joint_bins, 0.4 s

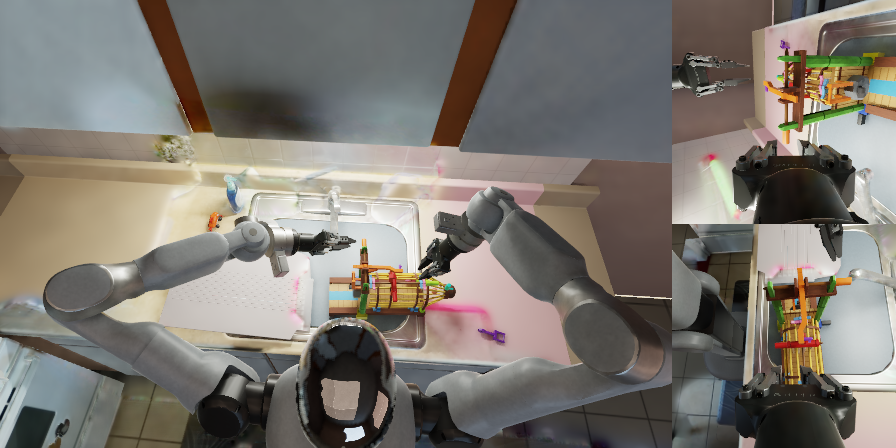R joints -79 -62 39 108 82 -7 -66, 354 -195 267, -7 33 -94, 100 0 -7, 27. L joints 105 33 -63 -123 -3 -18 4, 429 -3 269, 28 -84 -47, -3 48 -87, 29. Camera -95 11 1228, 52 3 -85, 6 -100 1

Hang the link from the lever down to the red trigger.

133 123 114 130 112 126 122 67 128 128 128 128 128 128 128 78
